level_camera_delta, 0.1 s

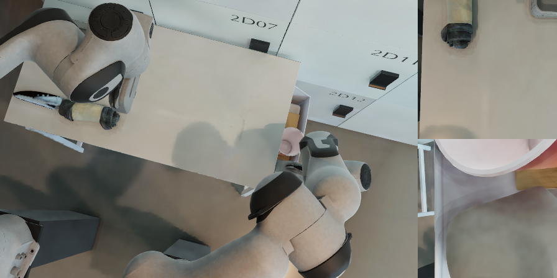R 244 1454 115, -59 80 7, 77 59 -24, 75. L -159 994 303, -1 100 0, 25 0 97, 76. Camera 1346, 0 99 16, 100 0 0

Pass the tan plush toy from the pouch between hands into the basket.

R501518508501500499503 L500500500500500500502
